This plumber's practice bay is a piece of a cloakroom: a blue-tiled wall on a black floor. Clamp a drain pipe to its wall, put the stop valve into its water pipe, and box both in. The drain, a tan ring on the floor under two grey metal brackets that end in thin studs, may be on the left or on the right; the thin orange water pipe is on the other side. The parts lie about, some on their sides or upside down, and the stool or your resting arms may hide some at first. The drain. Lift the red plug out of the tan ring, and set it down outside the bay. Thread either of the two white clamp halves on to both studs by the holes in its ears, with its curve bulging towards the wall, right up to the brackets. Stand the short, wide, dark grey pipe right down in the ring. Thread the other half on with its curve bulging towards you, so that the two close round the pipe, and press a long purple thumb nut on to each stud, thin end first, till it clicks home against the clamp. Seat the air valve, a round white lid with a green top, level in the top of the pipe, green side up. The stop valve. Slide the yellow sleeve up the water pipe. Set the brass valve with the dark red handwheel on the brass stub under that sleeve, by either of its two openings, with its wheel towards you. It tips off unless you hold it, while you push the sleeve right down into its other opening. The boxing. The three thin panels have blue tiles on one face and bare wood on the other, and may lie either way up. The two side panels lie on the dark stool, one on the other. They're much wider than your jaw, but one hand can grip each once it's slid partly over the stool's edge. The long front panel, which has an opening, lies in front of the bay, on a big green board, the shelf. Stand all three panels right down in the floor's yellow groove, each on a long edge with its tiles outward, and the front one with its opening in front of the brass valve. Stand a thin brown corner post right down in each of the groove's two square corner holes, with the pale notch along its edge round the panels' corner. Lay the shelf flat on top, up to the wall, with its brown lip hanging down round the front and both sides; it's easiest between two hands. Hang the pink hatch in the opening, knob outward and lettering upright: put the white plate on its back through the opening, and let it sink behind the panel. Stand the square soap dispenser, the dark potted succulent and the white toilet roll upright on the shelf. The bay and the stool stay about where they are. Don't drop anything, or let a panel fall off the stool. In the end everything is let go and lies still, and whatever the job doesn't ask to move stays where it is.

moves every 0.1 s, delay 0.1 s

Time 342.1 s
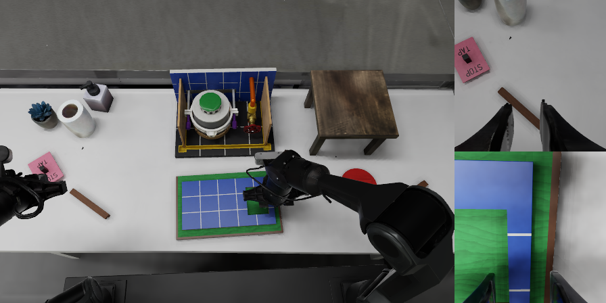C566 R529705304501600500600499508034 L408642297491581558599500515020

R499500505
R499500505
R499500505
R499500504
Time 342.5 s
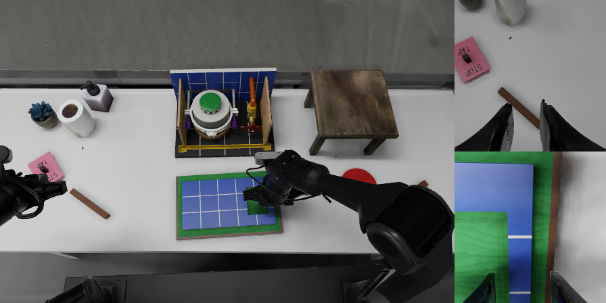C566 R529705304501600500600499508034 L408642297491581558599500515020

R500500502
hold
hold
hold
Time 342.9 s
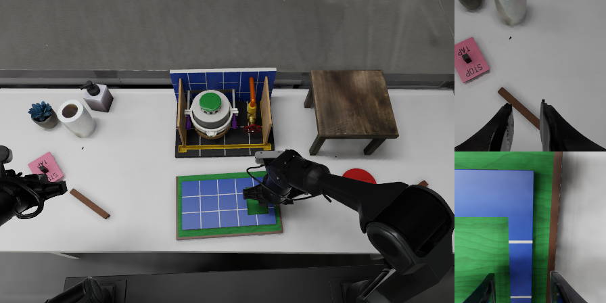C566 R529705305500600501600500507034 L408642297491581558599500515020

R500501500
R500503500
R500504501
R500505500500500499500
R499505500
R499505500
